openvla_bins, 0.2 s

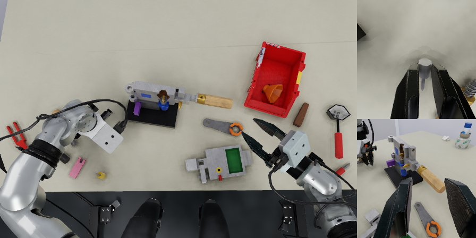R 153 21 656, -73 -62 29, 68 -71 19, 35. L -205 30 814, 3 24 97, -64 75 -16, 13. Camera 823, 0 -26 -97

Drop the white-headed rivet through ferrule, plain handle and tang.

128 128 128 128 128 128 108 146 121 118 137 149 113 0
